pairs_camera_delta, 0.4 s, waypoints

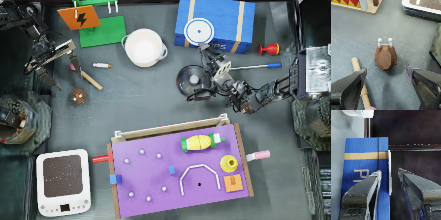R 110 -190 916, -61 -77 20, -3 -23 -97, 27. L -295 -87 933, 43 82 38, -86 50 -9, 63. Camera 949, -1 -21 -98

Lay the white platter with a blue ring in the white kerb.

R: position x=-10 y=-13 z=+2 rotation rx=+0.4 ry=+0.0 rz=-0.1 grip=-1 | L: position x=+0 y=+0 z=+0 rotation rx=+0.0 ry=+0.1 rz=+0.5 grip=+1
